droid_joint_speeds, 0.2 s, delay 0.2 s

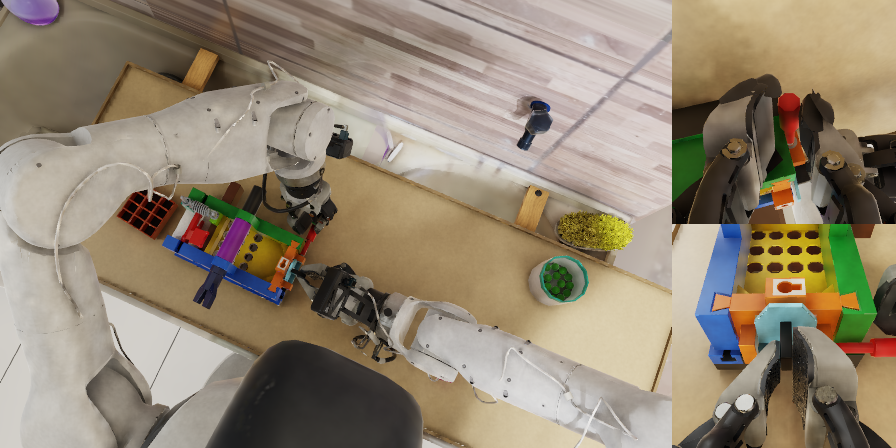R joints -153 58 134 -123 -6 -1 -21, 281 100 80, 4 97 -25, 100 -4 1, 6. L joints 133 66 -127 -92 -76 21 -63, 368 119 67, -28 -25 -93, -2 -96 26, 11. Camera 189 1 1060, 19 8 -98, 40 -91 0

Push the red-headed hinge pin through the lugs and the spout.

[0.00, 0.00, 0.00, 0.00, 0.00, 0.00, 0.00, 1.00, -0.01, -0.02, 0.00, -0.05, 0.00, 0.01, 0.03, 1.00]
